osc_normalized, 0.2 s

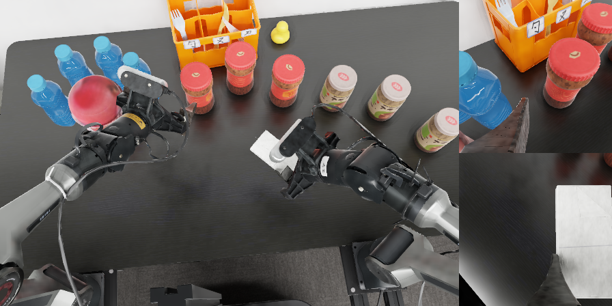R 188 -135 149, 38 37 -85, 70 -71 0, 49. L 345 84 157, 66 -44 -61, -54 -84 2, 96. Camera -46 -5 895, 34 -2 -94, -11 -99 -1

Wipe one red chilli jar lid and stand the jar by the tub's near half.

[0.000, 0.000, 0.000, 0.000, 0.000, 0.000, 0.32, -0.004, -0.011, -0.009, -0.007, 0.002, -0.009, -0.93]
